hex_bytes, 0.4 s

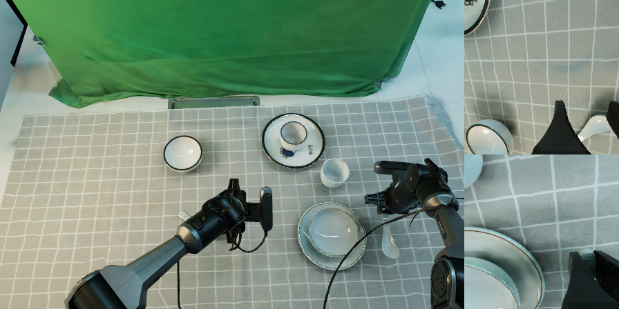R 377 909 281, -2 100 1, 100 2 -8, 16. L -9 854 262, 8 95 30, -5 31 -95, 44. Camera 971, -2 90 44, 100 2 0

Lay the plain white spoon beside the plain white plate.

7E684C8D07EB8077CEFFF7CC80C7FC7DC7D585A8AA
